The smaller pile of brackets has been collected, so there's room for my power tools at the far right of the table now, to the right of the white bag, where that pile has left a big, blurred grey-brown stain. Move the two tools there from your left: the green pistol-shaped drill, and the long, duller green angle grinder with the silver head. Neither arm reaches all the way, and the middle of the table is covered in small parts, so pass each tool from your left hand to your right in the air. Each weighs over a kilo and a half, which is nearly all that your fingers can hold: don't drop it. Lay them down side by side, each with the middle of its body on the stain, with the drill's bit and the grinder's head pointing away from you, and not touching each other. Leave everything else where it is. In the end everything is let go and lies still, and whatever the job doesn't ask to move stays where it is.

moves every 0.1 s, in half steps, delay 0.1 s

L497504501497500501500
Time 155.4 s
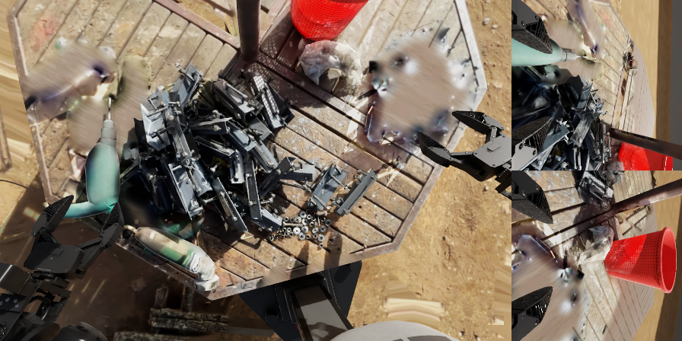C587 R606638290459560569586500551092e627588161 L416632245512555582599501485093e478595142

L492508503494498500500
L484518506485496500500
L476526510480494500500e450486496
L470534515473492502500e433482504
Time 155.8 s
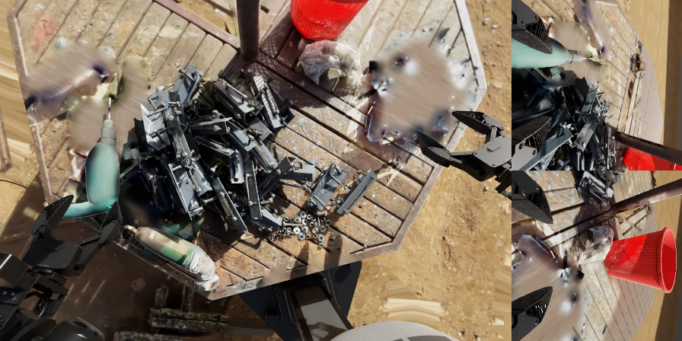C587 R606638290459560569586500551092e627588161 L413635246509562578599500488093e473594144

L465546511464492502500
L464546518464492502500
L461544520465492501500
L461546520465492501500
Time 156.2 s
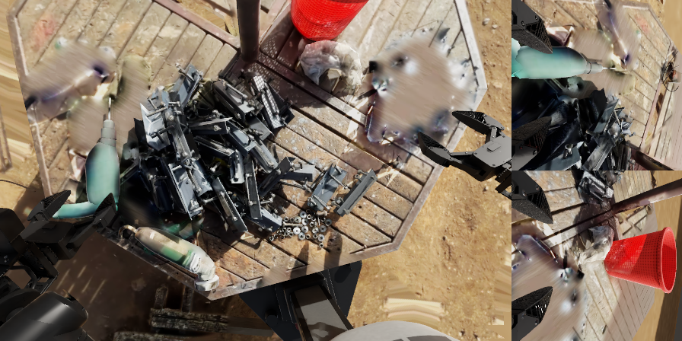C587 R606638290459560569586500551092e627588161 L405645248504580560600498496093e460590151

L461544520464492502500
L477528514478496501500
L479522513482496501500
L476528505480494502500
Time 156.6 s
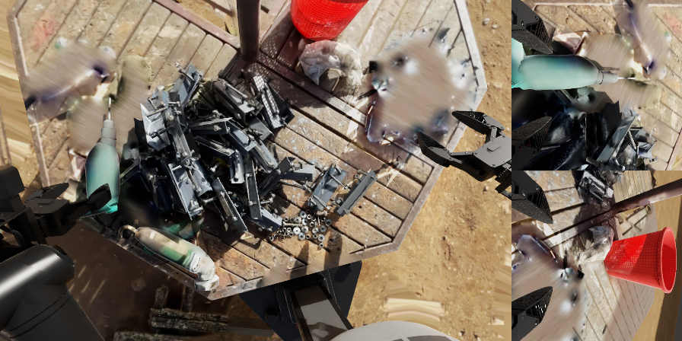C587 R606638290459560569586500551092e627588161 L400652250501590544600498501093e451586163

L476524510480494502500
L482516506487496501500
L485512505489498500500
L486514503488498502500
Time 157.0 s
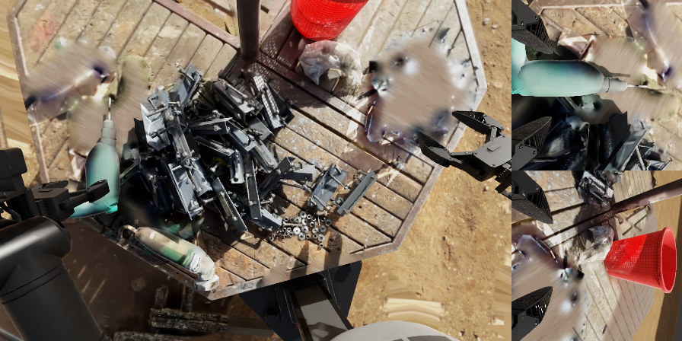C587 R606638290459560569586500551092e627588161 L396656252500594534600499504093e448583172

L488512503491496501500
L490510502491496501500
L489510500491498501500
L493506501
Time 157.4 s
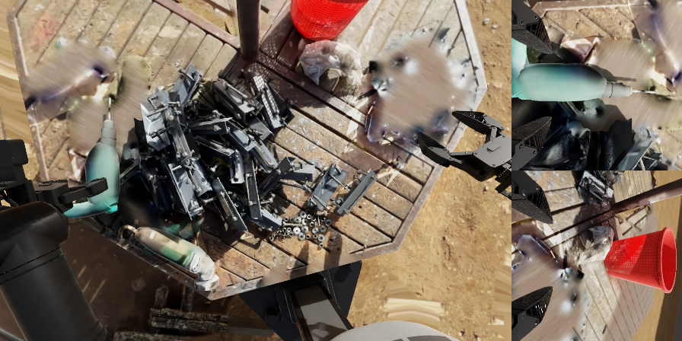C587 R606638290459560569586500551092e627588161 L394659253499596528600499506093e446581177

L491506501496498500500
L490508502493498501500
L493506501
L496502500
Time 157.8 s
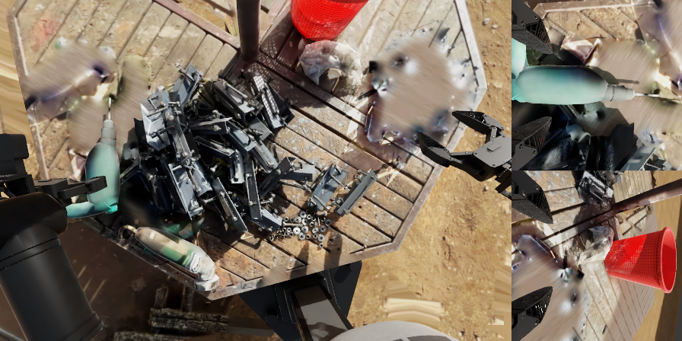C587 R606638290459560569586500551092e627588161 L393660253499597525600500506093e446580181

L497502497
hold
hold
Le477484488
Le457466480
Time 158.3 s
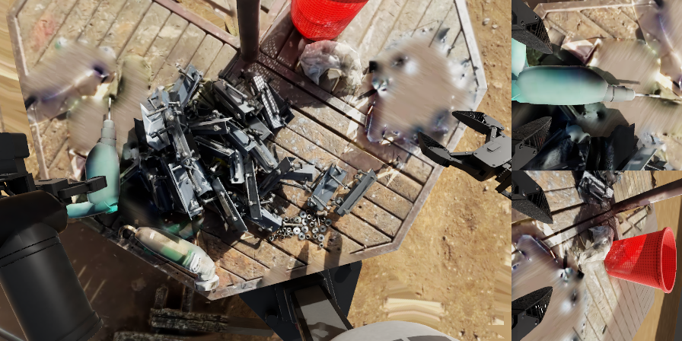C587 R606638290459560569586500551092e627588161 L394660254499597525600499507093e444578180

L492496494e447454478
L492496494e447446482
L483496484495500507500e443438485
L470498474492500510500e443430487
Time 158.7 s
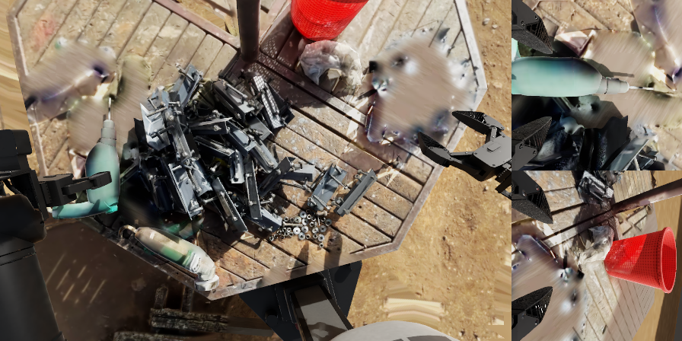C587 R606638290459560569586500551092e627588161 L397660257504596528600495506093e436572178

L463500469491498511500e443420491
L462500471493496512500
L479500478495496507500
L491502485e463446495
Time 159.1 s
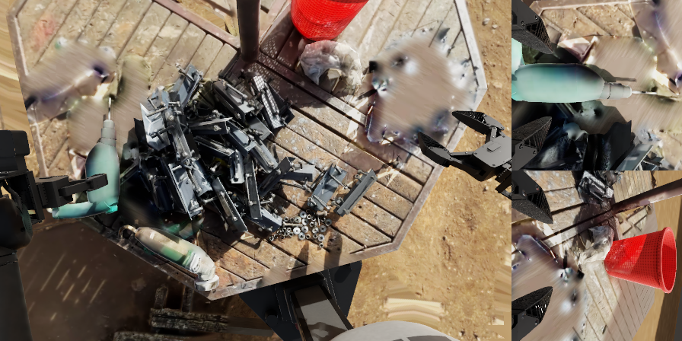C587 R606638290459560569586500551092e627588161 L394660254500597525600499506093e433567177

L491500490e465448496
L484500487
L482500481496496505500
L494500489e478468495
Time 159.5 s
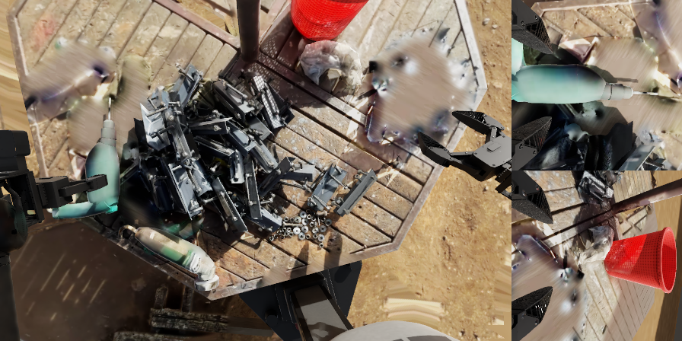C587 R606638290459560569586500551092e627588161 L393660254498597524600500506093e431564177

L500500496e482472497
L490500492
hold
hold
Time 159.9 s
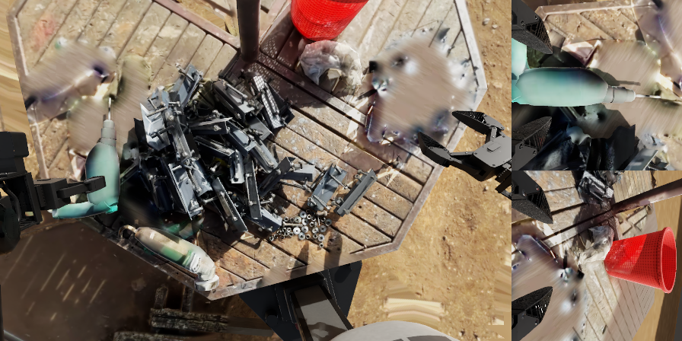C587 R606638290459560569586500551092e627588161 L393660253498597524600501506093e429562177

hold
hold
hold
hold
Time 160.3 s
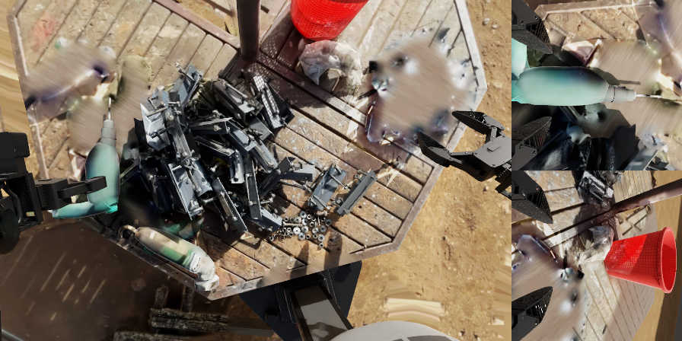C587 R606638290459560569586500551092e627588161 L393660253498597524600500506093e429561177

hold
L501506498
L500512494
L501528487
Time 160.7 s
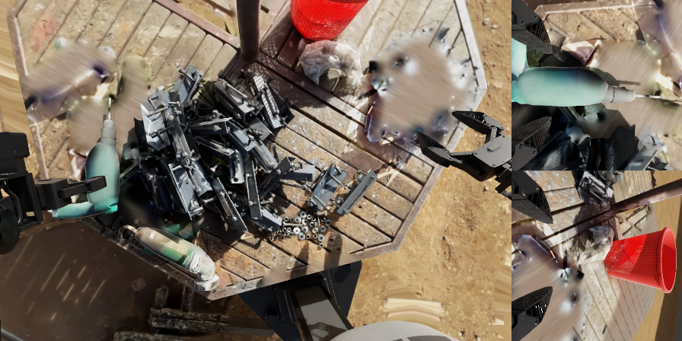C587 R606638290459560569586500551092e627588161 L392661253498597524600501506093e429562177

L502538486
L506550485
L506554490
L509538493
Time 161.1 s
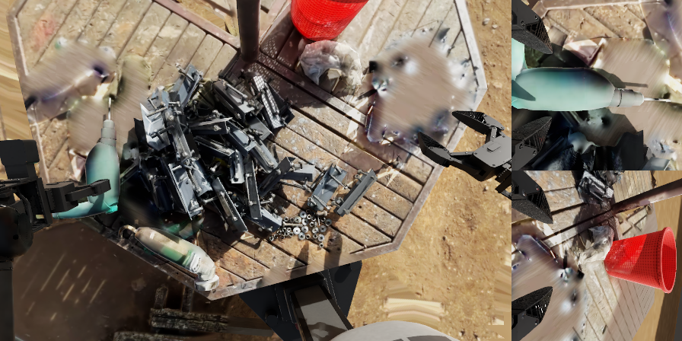C587 R606638290459560569586500551092e627588161 L392669250497597524600501507093e430564177

L508530497
L506528502
L507532499
L508522501
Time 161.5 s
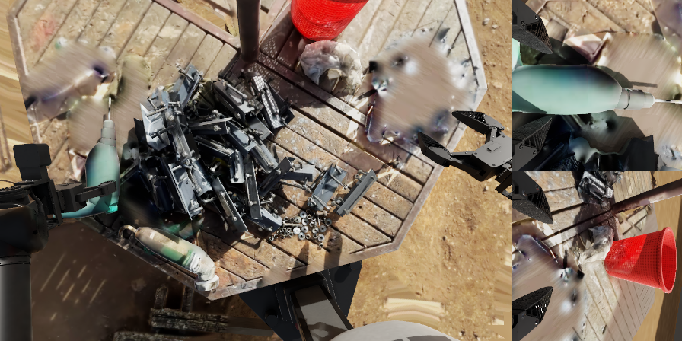C587 R606638290459560569586500551092e627588161 L392675250498597524600501507093e432566179

L506516500
L506514502
L506516502
L507516503
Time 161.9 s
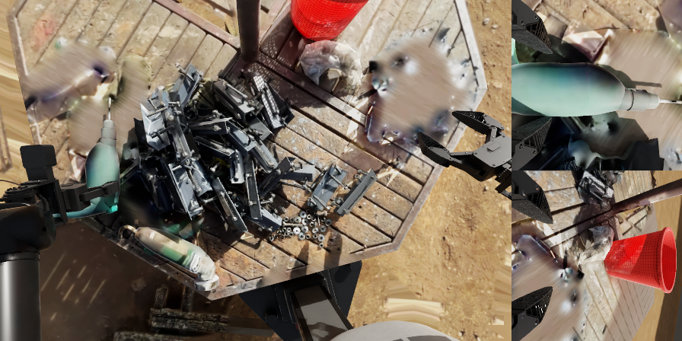C587 R606638290459560569586500551092e627588161 L392677250498597524600501507093e434567181

L508512501
L506512500
L506512502
L506508500
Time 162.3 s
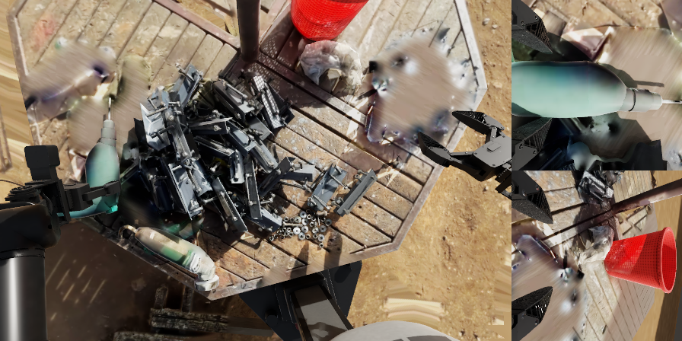C587 R606638290459560569586500551092e627588161 L392679250498597524600501507093e435568182

L506504502
L506502502
L506502502
L506502502
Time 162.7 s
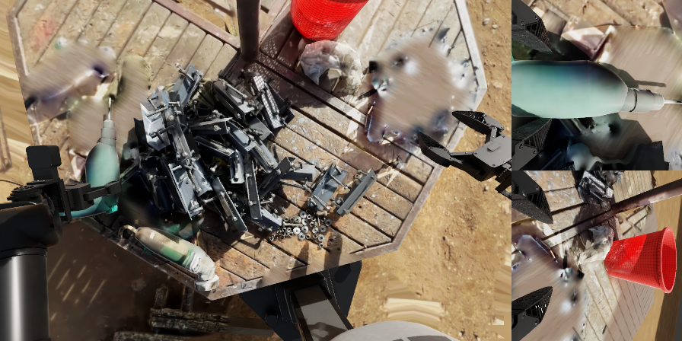C587 R606638290459560569586500551092e627588161 L392680250498597524600501507093e435568183

L506502502
L504502502
hold
hold
hold
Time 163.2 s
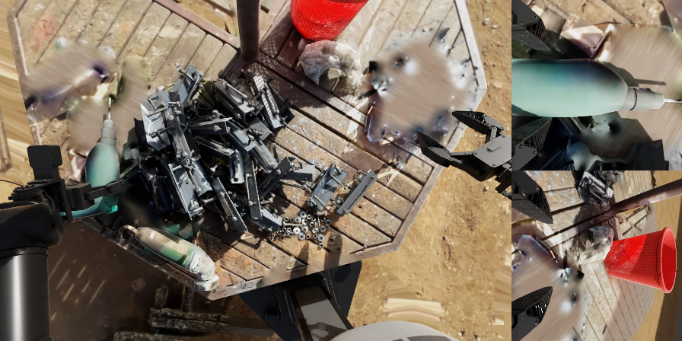C587 R606638290459560569586500551092e627588161 L393680250498597524600500506093e435568183

L504496502
L505494504
L501496503502500501460
L496496498502500501460
L497498497500500500460
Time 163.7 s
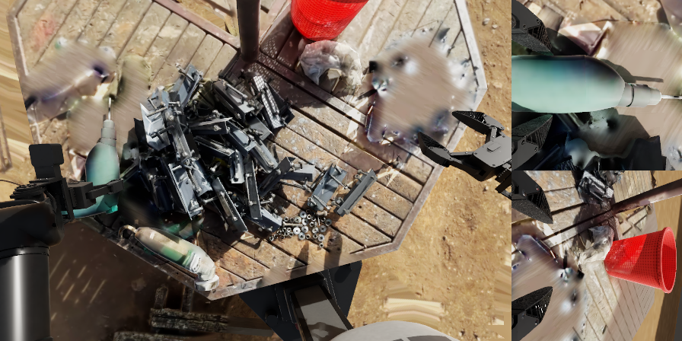C587 R606638290459560569586500551092e627588161 L393679251498597524600501506083e435569182

L501498498500500500460
L501498498500500500460
L501498498501500498460
L498498499
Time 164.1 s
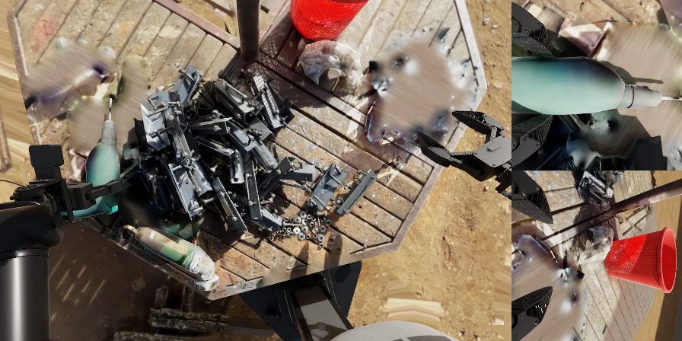C587 R606638290459560569586500551092e627588161 L394679251498597524600500506083e435569181

hold
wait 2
L497498501
L497494501
L500488500499498497490
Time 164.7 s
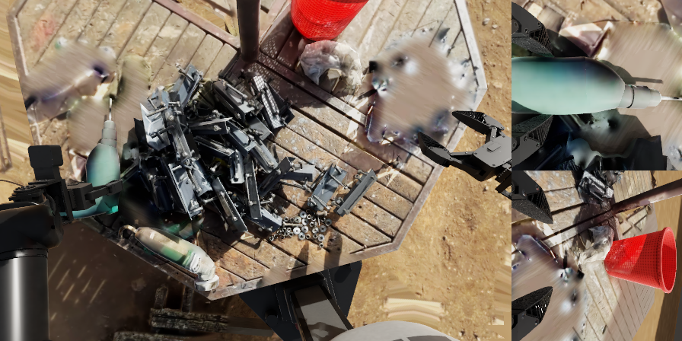C587 R606638290459560569586500551092e627588161 L394679250499597524600500506083e435568181

L500480500500498496490
L500468504502496490490
L500458511506494485490
L500452511509488480490
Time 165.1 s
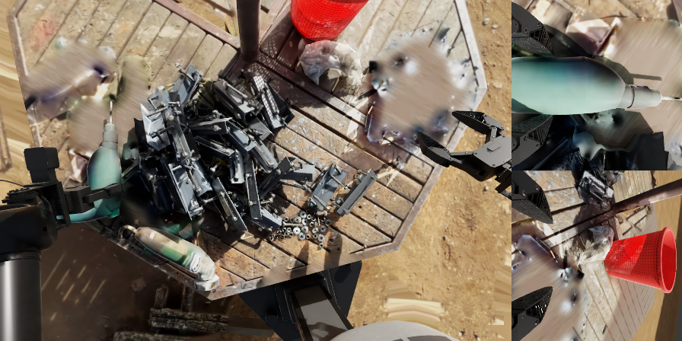C587 R606638290459560569586500551092e627588161 L396677248507597523599491509083e433567180

L500448511510484476490
L504446506511482474490
L506446507512480472490
L509446504514478471490
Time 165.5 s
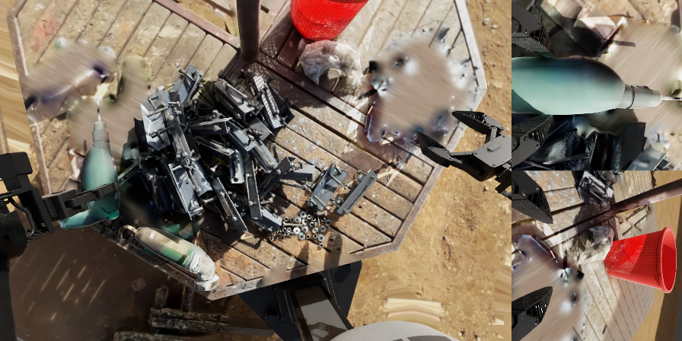C587 R606638290459560569586500551092e627588161 L399668247522593530594471520083e430564178

L512448503516476472490
L514446502518478473490
L517444505520478474490
L519442506522478474490
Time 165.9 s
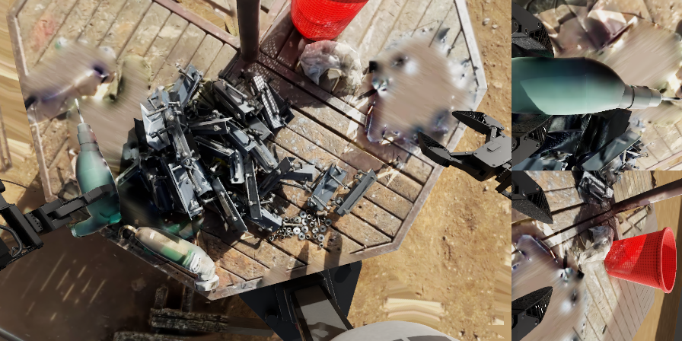C587 R606638290459560569586500551092e627588161 L404660245534583543581451531083e428562171

L517442505521478476490
L512450503519482480490
L511454505518484484490
L505462509514490488490
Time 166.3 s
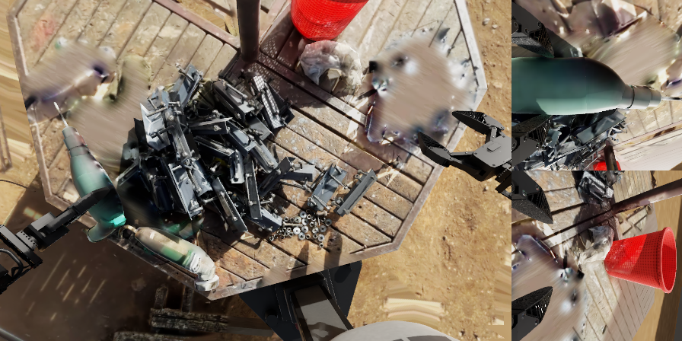C587 R606638290459560569586500551092e627588161 L408653244539573556568436536083e427562161

L501468513511494494490
L499472517510496498490
L499476517507498499490
L499478519507500499490
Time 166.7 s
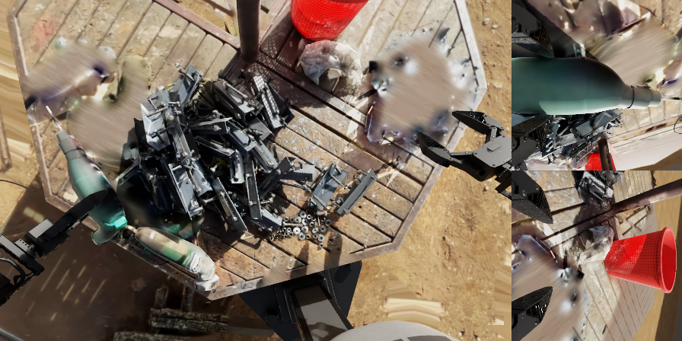C587 R606638290459560569586500551092e627588161 L409652243539571558566434537083e428562158

L498478521507500499490
L498478521507500499490
L497480518507500499490
L496484514
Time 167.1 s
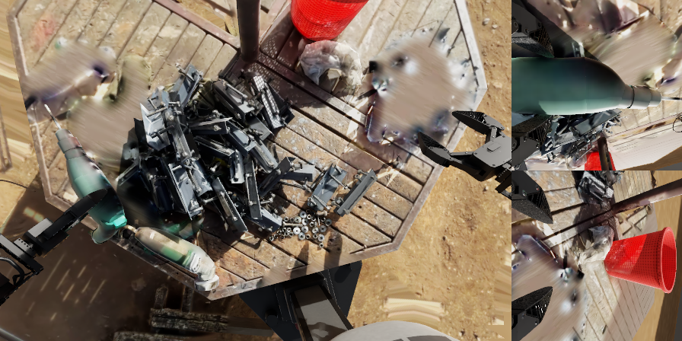C587 R606638290459560569586500551092e627588161 L409650244540570559565433535083e428562158

L496490509
L498494506
L500496504
L501496503
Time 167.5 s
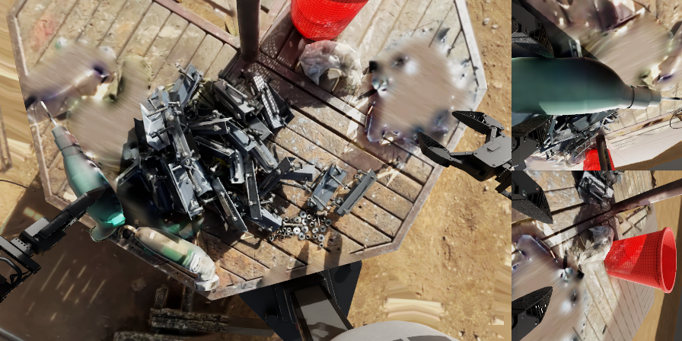C587 R606638290459560569586500551092e627588161 L408649245539569560565433535083e428562158

hold
hold
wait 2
L504496500
L506490500500498500490
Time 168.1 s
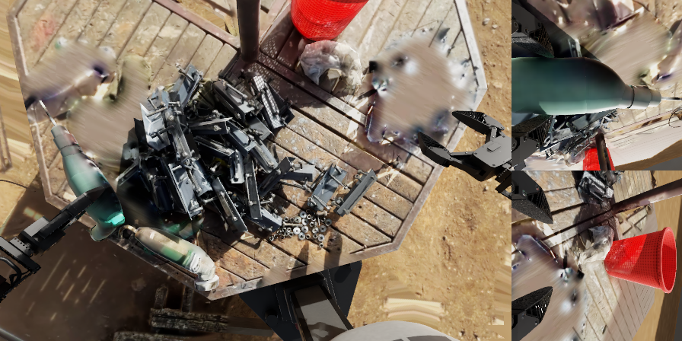C587 R606638290459560569586500551092e628587161 L409649245540569561565432534083e428561157

Re532486501 L511476500503496499490
Re541482500 L516468498504494500490
R500504496 L525454497504492500490
R496502498 L531446498505490498490
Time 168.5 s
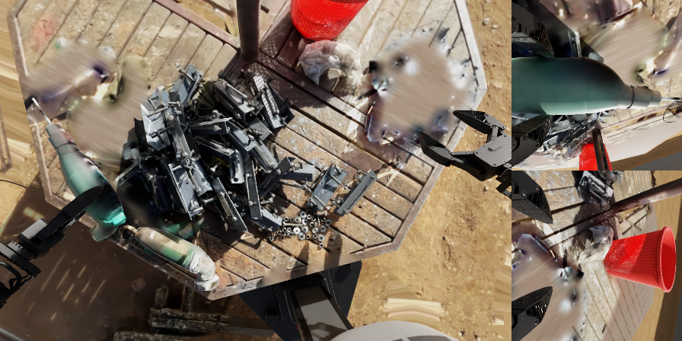C587 R606638290459560569586500551092e632586161 L412642246537567564563431536083e429562150

L537440500508490497490
Re542482503 L535440499508490497490
Re546478504 L535442499508490497490
R502504494 L539442501508490497490
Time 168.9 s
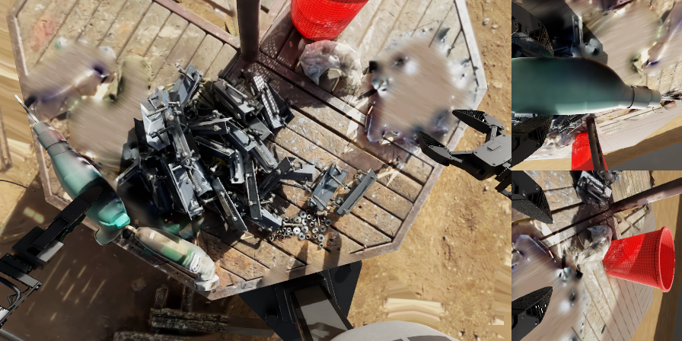C587 R606637290459560569586500551092e635585161 L419630246533563570559428537083e433564140

L544446503509492495490
L550450506509496493490
Re529486503 L553456507509498493490
Re531484504 L559460510508500492490
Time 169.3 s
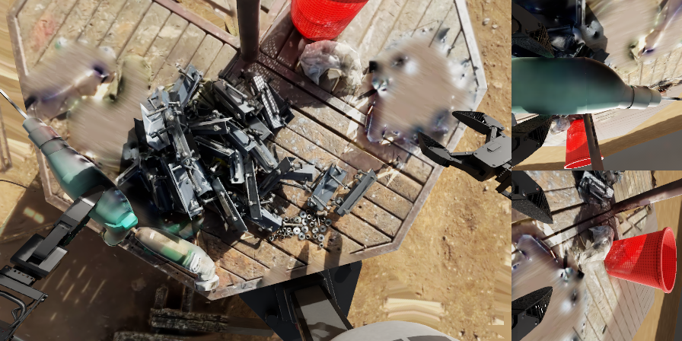C587 R606637290459559569586500551092e637583161 L428620248532558575556424535083e439568134

L561462510508502490490
L560462512508502490490
L560466512508502490490
L563466511508502490490
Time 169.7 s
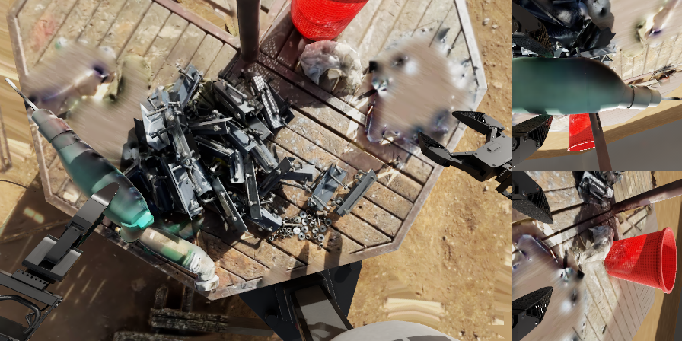C587 R606638290459560569586500551092e640582162 L439612250537552577552420530083e443571131

L567472511506502490490
Re518490503 L572478511506504490490
Re520490504 L576486510505504487490
L578490511505504487490
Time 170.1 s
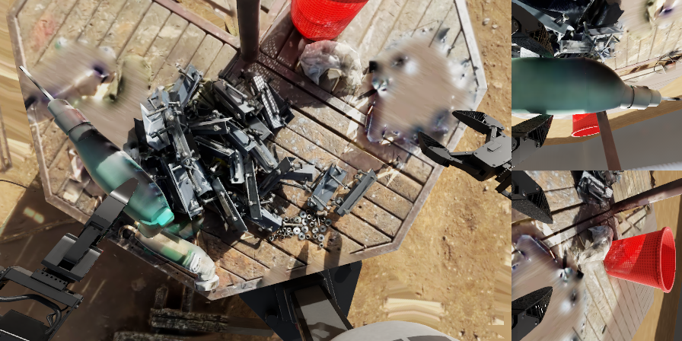C587 R606638290459560569586500551092e641581162 L451607253541546579547416525083e448574130

R496498498499500502500 L580494512505506487490
R494496498498500504500 L582496511505506487490
R487492495494500510500 L581494513506506485490
R484486491490500518500 L581494513506506485490
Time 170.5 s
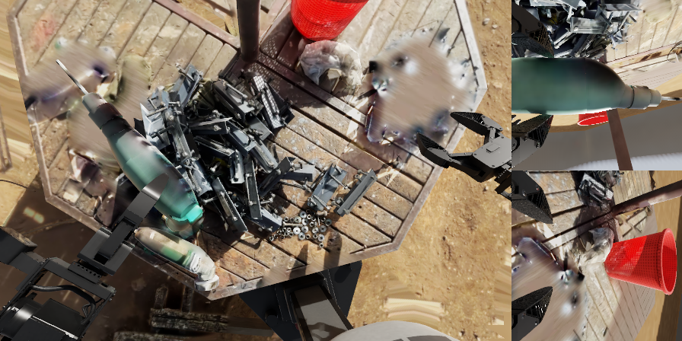C587 R604638288457561567586505551092e641581162 L465606255547540579541411521083e453578129

R478474491488500523500 L581494513505506487490
R472472488485502526500 L583490513505506487490
R466468488483502530500 L584492512505506487490
R465466485482500532500e505504515 L584494512505506487490
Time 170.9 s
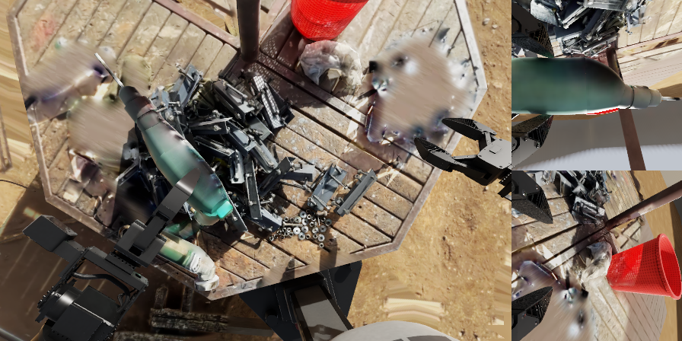C587 R597634284445559559582528549092e640583164 L479606258551534579535408517083e458583131

R467466486482500532500e508502516 L584492512506508485490
R471470486482500532500 L586486512506508485490
R469470485482502532500 L586486512506506485490
R468472484481502531500 L588486513506506485490
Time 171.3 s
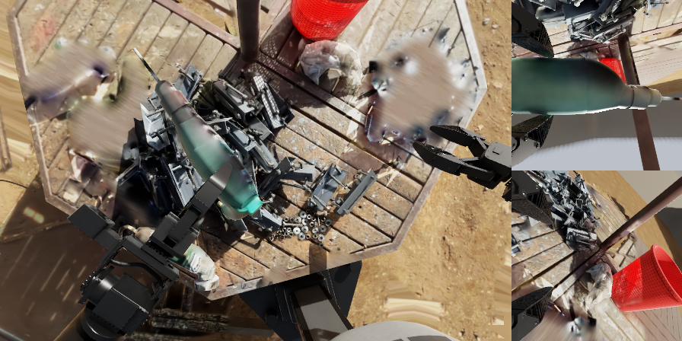C587 R589628279431551551572554544092e639585167 L493606260556528578529405514083e464587132

R468470484482500532500 L589488511506508485490
R469470487482500532500e497506516 L589486511509508484490
R468472484481502531500e501504513 L589488511509506484490
R468474482481500531500 L589490511506506485490
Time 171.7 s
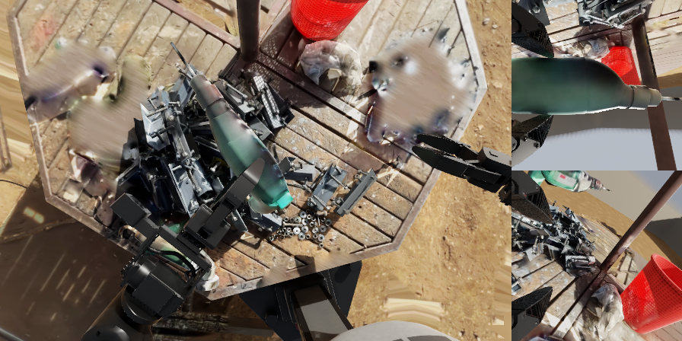C587 R581622274420540544556575534092e635588169 L507606263560521577522403510083e471590134

R468472482481500531500 L589492511506506485490e525510508
R468472484481500531500 L589490509507506483490e519508506
R468470484481500531500e507498505 L591496506506506485490
R468472482481502531500e518492499 L593498506504506484490
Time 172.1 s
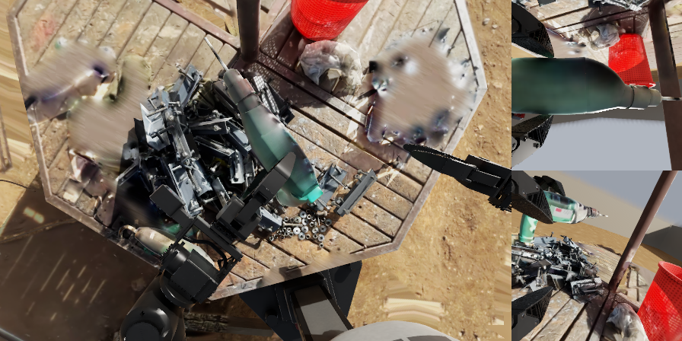C587 R573616270411525539536591523092e632590171 L521607265563515576515401507083e475592136

R468482473479500530500 L591490510505506483490e520510515
R465482475478498532500 L587488510506506485490e506506516
R479488487488498519500e518492499 L565490501506506492490
R483488493489500515500e530484495 L560492497504506491490
